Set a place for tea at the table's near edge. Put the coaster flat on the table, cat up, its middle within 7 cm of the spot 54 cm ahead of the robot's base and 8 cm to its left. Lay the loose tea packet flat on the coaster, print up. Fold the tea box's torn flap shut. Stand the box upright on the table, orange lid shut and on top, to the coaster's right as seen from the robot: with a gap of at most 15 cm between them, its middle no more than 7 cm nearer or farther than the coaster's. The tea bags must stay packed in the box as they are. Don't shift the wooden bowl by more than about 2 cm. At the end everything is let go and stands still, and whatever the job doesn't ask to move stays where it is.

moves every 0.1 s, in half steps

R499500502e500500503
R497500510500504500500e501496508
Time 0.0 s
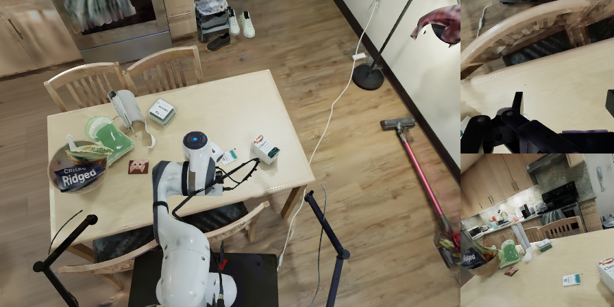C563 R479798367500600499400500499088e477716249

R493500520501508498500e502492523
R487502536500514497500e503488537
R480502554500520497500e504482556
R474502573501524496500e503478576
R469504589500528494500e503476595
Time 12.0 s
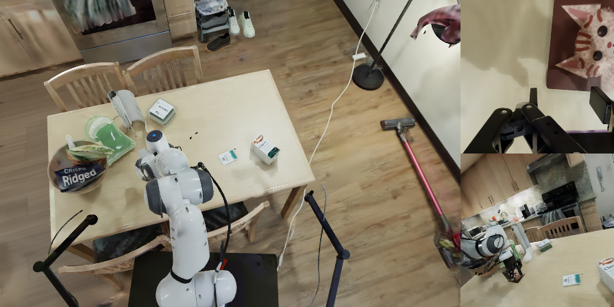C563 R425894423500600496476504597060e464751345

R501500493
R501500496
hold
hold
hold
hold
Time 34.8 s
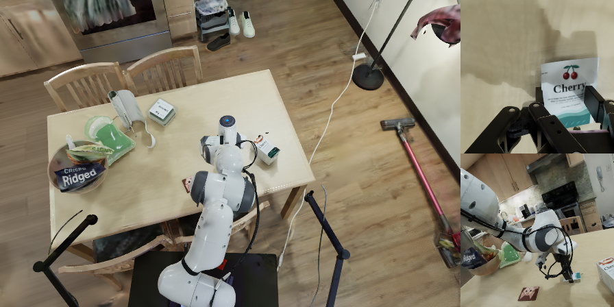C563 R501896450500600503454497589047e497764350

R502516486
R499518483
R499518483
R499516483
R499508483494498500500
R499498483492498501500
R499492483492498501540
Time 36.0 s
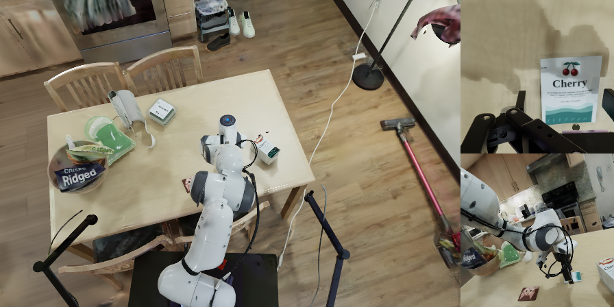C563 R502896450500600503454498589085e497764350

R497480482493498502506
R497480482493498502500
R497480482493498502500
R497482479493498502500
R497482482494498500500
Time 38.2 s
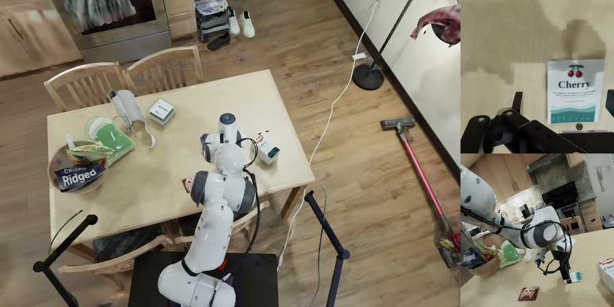C563 R501893448500600500453500588088e497762349

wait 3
R498510511
R496514520
R495518525
R495524527
R496528526500498500500
R498532524
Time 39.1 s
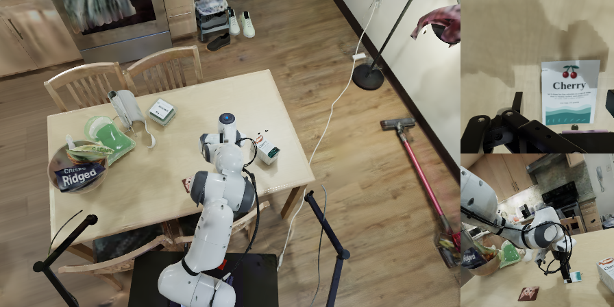C563 R501894449500600500453499588088e497764350

R500532524
R500530524
R500528521
R502524520
R501520517
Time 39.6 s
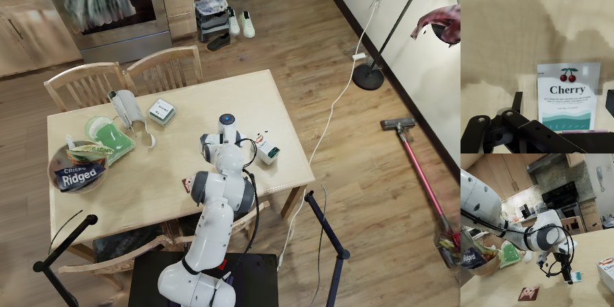C563 R500897451499600500453499588088e497767351

R503518515
R504516514
R504514514
R504512514
R504512514
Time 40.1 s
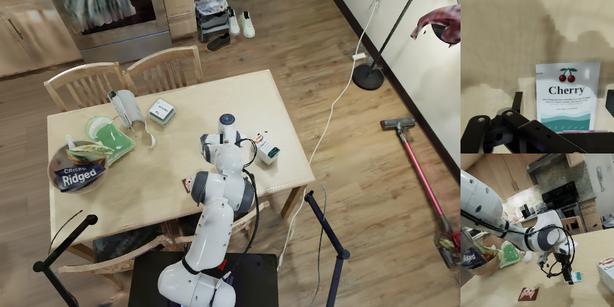C563 R500898451499600501452499588088e497768351

R502512513
R502510507
R503506503
R504500498
R504496495
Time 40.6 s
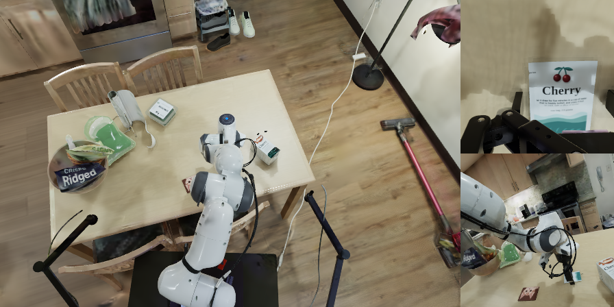C563 R500900453500600501452499588088e497771352

R502494494
R501496496
R500496494
R501496496
R500496497
R500496497
R500496497
R500496497
R500496497
R500496497
R500496497
R500498497
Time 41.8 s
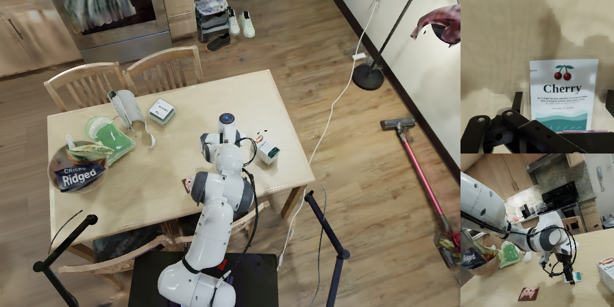C563 R501899453500600500452500588088e497770352

R498498496
R498500496
R498500496
R498500496
hold
R500500497500500500460
R501498498500500500460
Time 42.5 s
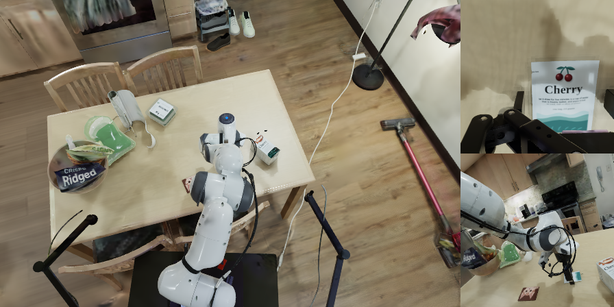C563 R500899452500600500452500588080e497770352

R500500500500500500460
R500500500500500500469
R501504498499500502478
R501506498499500502481
R500506500499500502481
R500506500499500502482
R500506500
R500506500
R500506500
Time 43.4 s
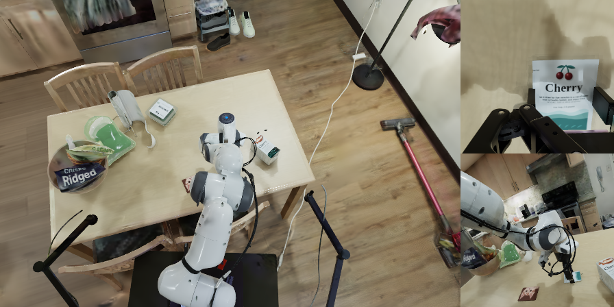C563 R501898452500600500452500588063e497769352

R494484495
R488462490
R469450471502502501490
R448440456502504501490
R435436444502506501490
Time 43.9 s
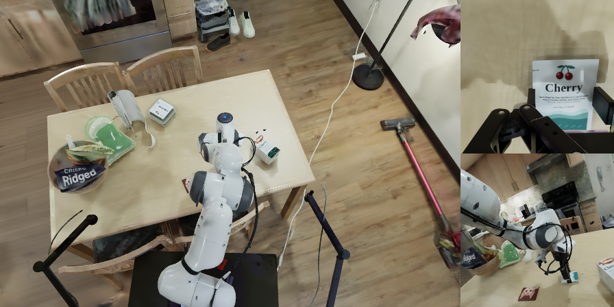C563 R498895448500600498451502587063e496765350

R424444438504508501490
R420454434507508501490
R418464430507508501490
R438472447507506501490
R439474448510506501490
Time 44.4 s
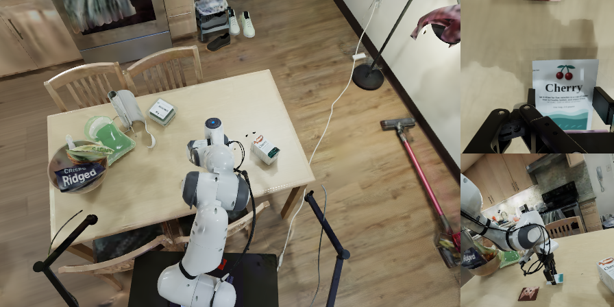C563 R485891437500600496453504588063e492754346

R436476448510508501490
R426476442510508501490
R438476455510506501490
R437476454510506501490
R435476452510506501490
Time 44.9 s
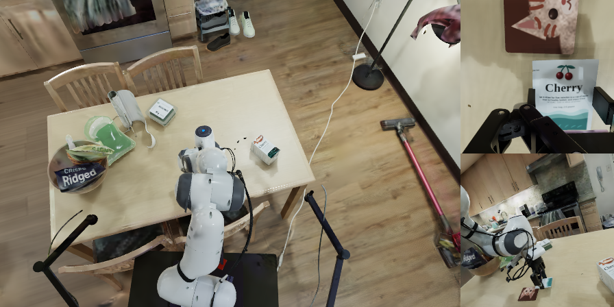C563 R475891426500600496455504589063e488747343

R429478444510508501490
R441478458510506498490
R442486461510506498490
R448494466511506499490
R454500468511506499490
